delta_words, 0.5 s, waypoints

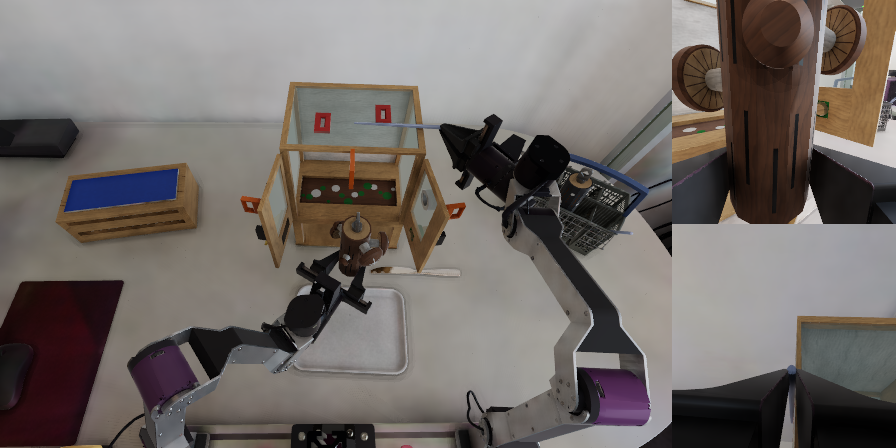R 207 479 501, -58 1 82, 1 100 0, 6. L 44 684 336, 52 4 85, 85 2 -53, 51. Camera 848, 1 85 52, 100 -1 0

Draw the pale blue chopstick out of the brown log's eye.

R right 0 tipaway 0 close 6 L right 1 up 6 near 1 tipaway 1 tipright 1 close 41
